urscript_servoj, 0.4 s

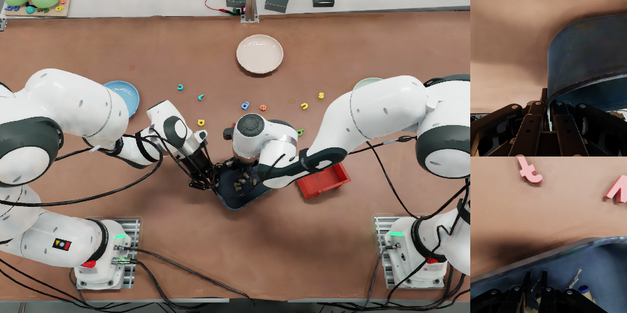R joints 40 37 25 -112 -22 146 68, 255 45 17, -2 5 -100, 18 -98 -6, 16. L joints -14 17 -30 -145 -60 132 -17, 163 139 59, -60 -45 -66, 49 -86 14, 5. Camera -50 57 1034, 33 1 -94, -1 -100 -2
servoj([0.7024, 0.6438, 0.4360, -1.9565, -0.3885, 2.5547, 1.1953]) # right
rq_move(208) # right
servoj([-0.2504, 0.2991, -0.5150, -2.5379, -1.0542, 2.3123, -0.3052]) # left
rq_move(240) # left

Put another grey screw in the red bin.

servoj([0.7032, 0.6453, 0.4318, -1.9687, -0.3956, 2.5801, 1.2021]) # right
rq_move(207) # right
rq_move(255) # left
